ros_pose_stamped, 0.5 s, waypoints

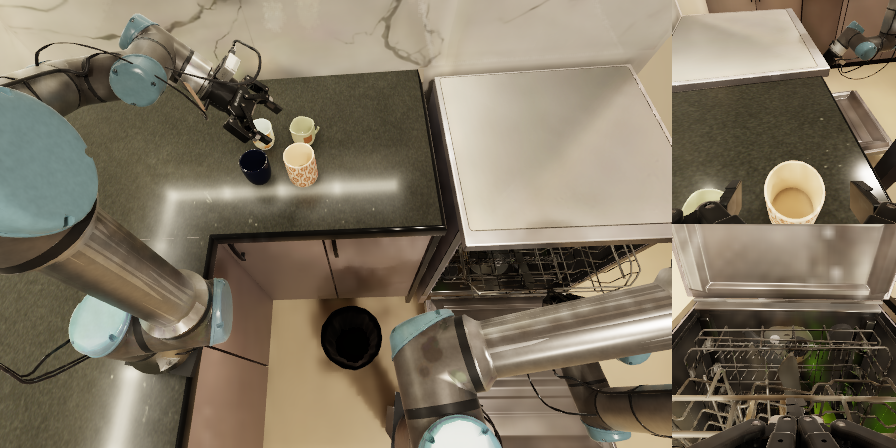R 481 -595 592, 55 20 -81, -34 94 0, 1. L 502 205 1045, 11 -69 -72, -99 -16 0, 88. Camera 33 -155 1662, 40 21 -89, 33 -94 -7
right_pose: {position: {x: 0.4806, y: -0.5950, z: 0.5920}, orientation: {x: -0.167, y: 0.936, z: 0.052, w: 0.305}}
right_gripper: {position: 0.0005}
left_pose: {position: {x: 0.5016, y: 0.2047, z: 1.0447}, orientation: {x: 0.705, y: -0.600, z: 0.288, w: 0.244}}
left_gripper: {position: 0.0876}

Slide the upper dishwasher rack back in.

right_pose: {position: {x: 0.5195, y: -0.5795, z: 0.5930}, orientation: {x: -0.168, y: 0.935, z: 0.053, w: 0.307}}
right_gripper: {position: 0.0004}
left_pose: {position: {x: 0.5014, y: 0.2048, z: 1.0445}, orientation: {x: 0.705, y: -0.600, z: 0.288, w: 0.244}}
